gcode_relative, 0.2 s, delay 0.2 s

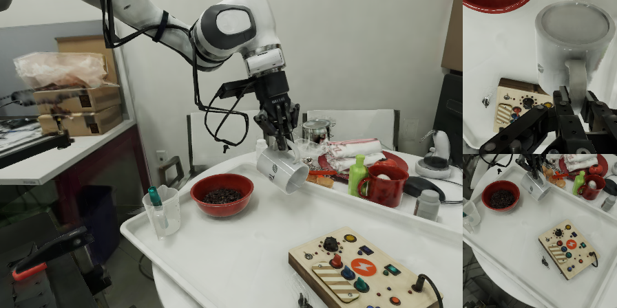R 641 11 182, -3 -33 -94, 100 -6 -1, 16. Camera 159 -362 425, 60 70 -39, 74 -67 -8

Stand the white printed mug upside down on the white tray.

G91 G1 X6.3 Y19.9 Z-3.3 A12.1 B-0.6 C0.3 S0.3
